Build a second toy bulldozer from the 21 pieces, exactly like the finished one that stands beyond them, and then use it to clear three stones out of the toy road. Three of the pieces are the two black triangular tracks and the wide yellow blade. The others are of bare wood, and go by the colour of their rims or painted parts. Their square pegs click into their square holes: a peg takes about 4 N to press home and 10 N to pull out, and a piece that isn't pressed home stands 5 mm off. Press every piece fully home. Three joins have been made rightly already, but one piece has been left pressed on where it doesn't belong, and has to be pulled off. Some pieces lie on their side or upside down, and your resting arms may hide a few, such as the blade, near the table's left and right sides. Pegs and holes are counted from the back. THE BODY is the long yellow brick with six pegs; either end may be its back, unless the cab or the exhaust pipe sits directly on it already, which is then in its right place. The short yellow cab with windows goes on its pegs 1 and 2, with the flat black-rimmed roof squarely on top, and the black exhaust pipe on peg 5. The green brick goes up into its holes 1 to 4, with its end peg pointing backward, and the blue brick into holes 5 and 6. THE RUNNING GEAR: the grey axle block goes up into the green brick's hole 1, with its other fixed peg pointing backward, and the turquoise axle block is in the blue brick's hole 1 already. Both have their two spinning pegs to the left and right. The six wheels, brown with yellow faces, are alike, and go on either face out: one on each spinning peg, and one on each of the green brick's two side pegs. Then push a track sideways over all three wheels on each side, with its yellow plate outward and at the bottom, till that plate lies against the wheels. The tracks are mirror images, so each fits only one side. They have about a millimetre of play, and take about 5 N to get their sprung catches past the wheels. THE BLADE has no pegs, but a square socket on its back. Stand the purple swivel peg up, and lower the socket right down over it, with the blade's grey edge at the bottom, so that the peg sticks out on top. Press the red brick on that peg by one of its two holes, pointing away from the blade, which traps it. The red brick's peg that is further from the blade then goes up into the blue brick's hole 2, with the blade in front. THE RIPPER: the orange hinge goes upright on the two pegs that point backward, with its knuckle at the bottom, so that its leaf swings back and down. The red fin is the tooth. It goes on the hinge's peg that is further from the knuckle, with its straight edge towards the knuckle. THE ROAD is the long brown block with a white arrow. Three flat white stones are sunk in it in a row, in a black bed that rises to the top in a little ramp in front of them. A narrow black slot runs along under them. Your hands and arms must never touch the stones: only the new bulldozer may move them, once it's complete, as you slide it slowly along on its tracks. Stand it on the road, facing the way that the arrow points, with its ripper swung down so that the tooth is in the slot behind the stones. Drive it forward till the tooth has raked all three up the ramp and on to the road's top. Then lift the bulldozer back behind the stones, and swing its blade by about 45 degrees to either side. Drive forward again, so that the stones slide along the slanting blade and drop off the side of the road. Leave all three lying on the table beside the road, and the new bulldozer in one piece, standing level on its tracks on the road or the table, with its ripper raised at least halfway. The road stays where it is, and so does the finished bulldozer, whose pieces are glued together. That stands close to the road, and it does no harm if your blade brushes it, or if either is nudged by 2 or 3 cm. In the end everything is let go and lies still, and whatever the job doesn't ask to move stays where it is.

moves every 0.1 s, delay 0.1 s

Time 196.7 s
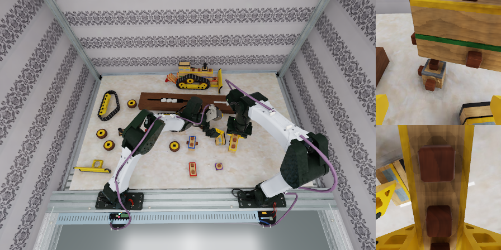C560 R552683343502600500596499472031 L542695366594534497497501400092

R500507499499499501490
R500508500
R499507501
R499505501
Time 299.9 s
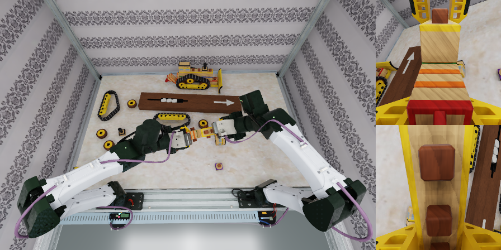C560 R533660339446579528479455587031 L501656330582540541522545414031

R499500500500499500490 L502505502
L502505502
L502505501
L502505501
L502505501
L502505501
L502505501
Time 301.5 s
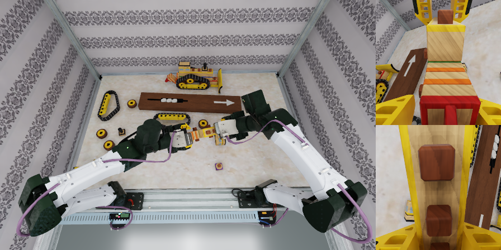C560 R538659340450580535479450584031 L502656331582538542522546414044

R539484504511511491490 L493503496
R542486503510512489490 L488502493498500502500
R538488502509511491490 L487501492498500502500
R543485501510513489490 L478500489496499503500
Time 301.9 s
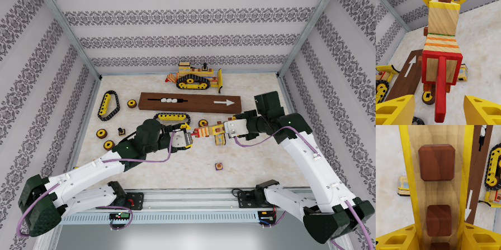C560 R549655341460579546483444581031 L501654331583536542523547415044

R544483499511513488490 L472504487493498505500
R538486499509512490490 L473510487492498507500
R542484496510514488490 L479522491486496509500
R544483494510515487490 L485532496481494512500
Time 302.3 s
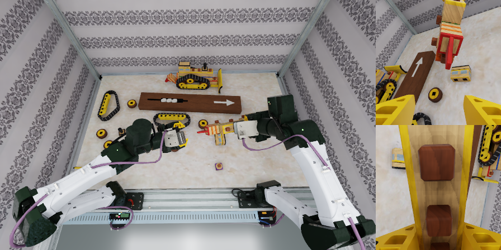C560 R559652340472578555484439578031 L496651330583535544525547415044

R539485495509513489490 L488532498481494511500
R543484496509515488490 L489531501480491511500
R546485498508517487490 L488528504480489511500
R539487500507515489490 L488521504483490510500
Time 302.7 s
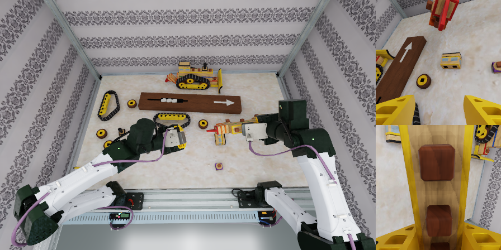C560 R569649337486577563487436575031 L495658330578547541526535410044

R541487507505517489490 L487523505483488510500
R544487513504519489490 L485525505482486511500
R539489514503517491490 L485523504484488511500
R527495526501514496490 L484524504483487512500
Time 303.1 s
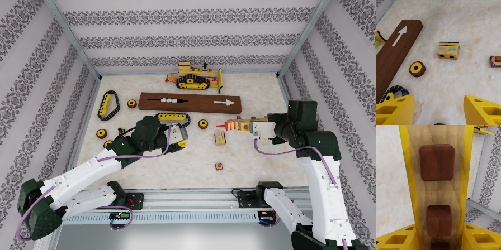C560 R578647338499576565491435575031 L494663332573555540531526408044

R514501537499510501490 L483524503483486512500
R508500539500508503490 L483522502484487511500
R497500540502506506490 L482523501484487512540
R486500538503503510490 L481523501484487512540
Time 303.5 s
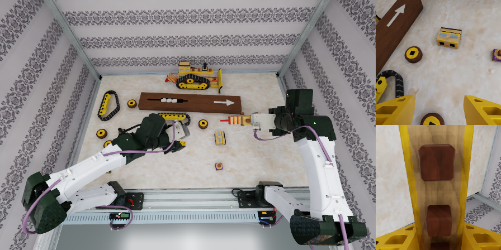C560 R580652347503582557495443582031 L493668334566565539539515409063

R479497537503501512490 L481522501485487512522
R472501538502499514490 L479523500485486513500
R469504537500499515490 L478524499484486514500
R469506534500500514490 L479522499485486514500
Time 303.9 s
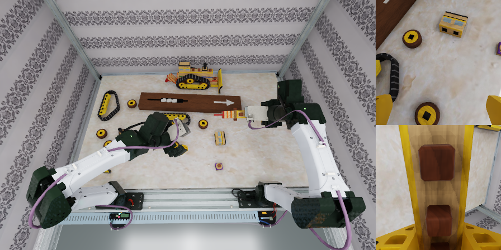C560 R573655355492584553496447584031 L491673335558573537546508412085

R467507533499500514490 L477524499484485515500
R465508532498500515490 L474525497483483516500
R473504526499501512490 L476521496485486514500
R476503523499502511490 L474521495485485515500
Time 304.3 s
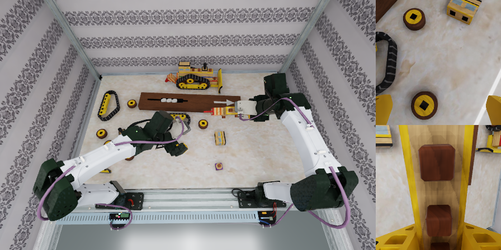C560 R564659361482586547497452587031 L490678336550580534554502416085

R478503520499502511490 L472522495484484517500
R483500517500502509490 L470524495483482519500
R490499514501503507490 L467526493482481520500
R496496510502504505490 L466529492483481520500
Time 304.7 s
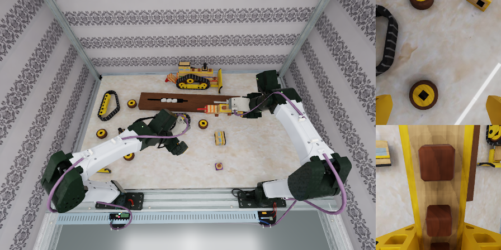C560 R558662365476587543499455589031 L487683338537588529566497425085

R497495509503504504490 L467528491484482520500
R498495509503504504490 L470523491487486517500
R498495509503503504490 L475519492491490514500
R498495508503503504490 L478515493493493511500
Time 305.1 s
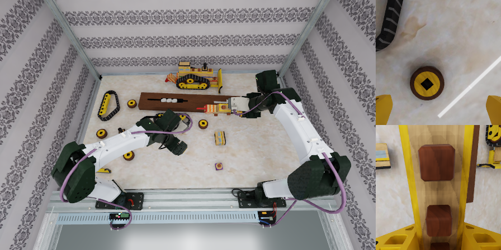C560 R557662365475586544499455589031 L483690338526594523575496433085

R498496508502503503490 L481515493494495510500
R499496508502504503490 L482517493495496510500
R499496508502504503490 L483517494495497510500
R499496508502504503490 L484518494496497509500
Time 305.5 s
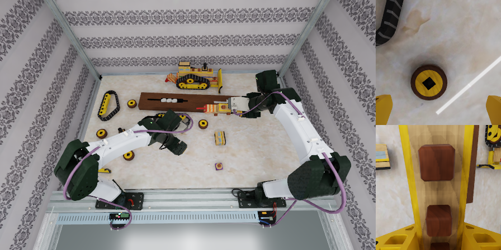C560 R557662365475586544499455589031 L483692338524594523576496435085

R499496508502504503490 L484519494496498509500
R499496508502503503490 L483518493496498509500
R499496508502503503490 L483515492496498509500
R499497506502502502490 L482512492496498509500
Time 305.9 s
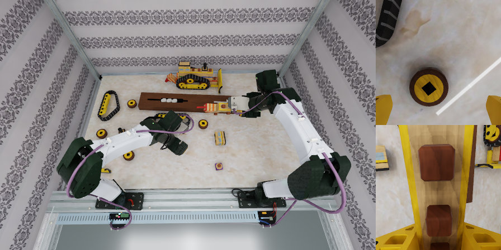C560 R557661366475586545501454589031 L484695339524594523576496435085

R499499505 L482511491496498509500
R500499504 L481511491496498509500
R500499504 L481511491495498509500
R500500504 L481511490495498509500
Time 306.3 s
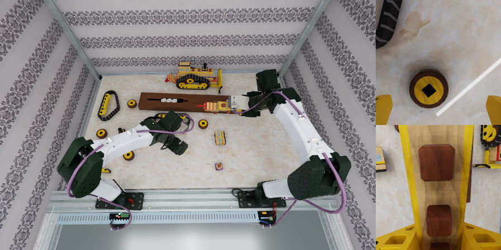C560 R557661366474585546502453588031 L484695339524594523576496435085

R500500504 L481511490495498509500
R500500504 L481511490495498509500
R500500504 L481511490495498509500
R500500504 L481511490495498509500
R500500503 L482511490495498509500
R500500502 L484509490495499508500
L487507490496499507500
L490505491496499505500
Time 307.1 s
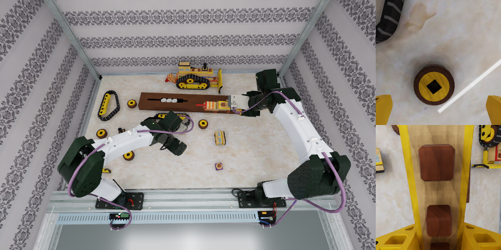C560 R557661367474585546503453588031 L482696339521595523577498436085

L490505491496499505500
L491504491496500504500
L491504491496500504500
L491504491496500504500
L492504491496500504500
L492504491496500504500
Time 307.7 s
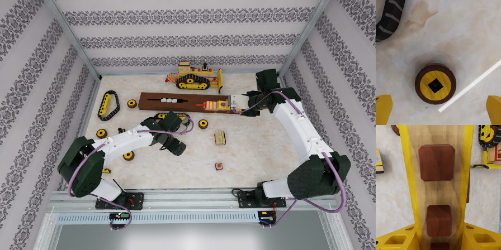C560 R557661367474585546503453588031 L481696339520595522577499436085

L493503493497500504500
L494503493497500503500
L494503494497500503500
L494503494497500503500
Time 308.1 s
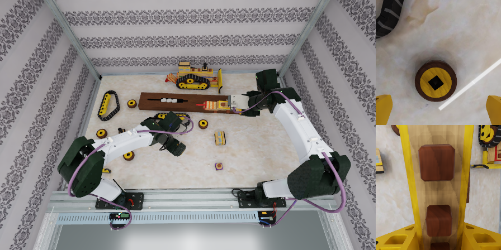C560 R557661367474585546503453588031 L480697338519596522577499436085

L494502494497500503500
L496511498498501503500
L498519502499501503500
L499518502
L502517505
L505512508502501499500
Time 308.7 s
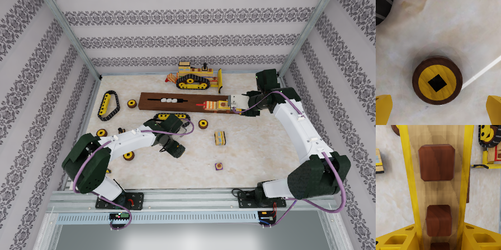C560 R557661367474585546503453588031 L479702337516597518577500437085

L506512508503501499500
L504509506
L504508505
L504507505
